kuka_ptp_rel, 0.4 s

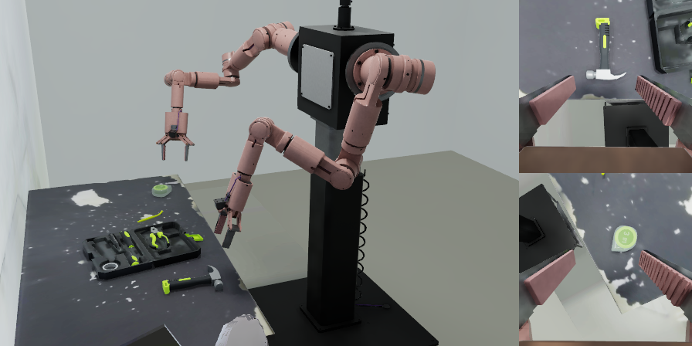R joints -95 40 107 -92 76 87 -54, 457 -469 125, 16 31 -94, 87 -49 -1, 81. L joints -101 -116 115 -104 24 102 -30, 490 249 125, 34 -1 -94, -5 -100 0, 81. Torso joints 162. Base. Camera 900 1632 850, -33 -88 -34, -94 35 0

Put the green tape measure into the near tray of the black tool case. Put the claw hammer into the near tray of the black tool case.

SET_base({forward 19.7, left 1.2, turn_left 0.00})
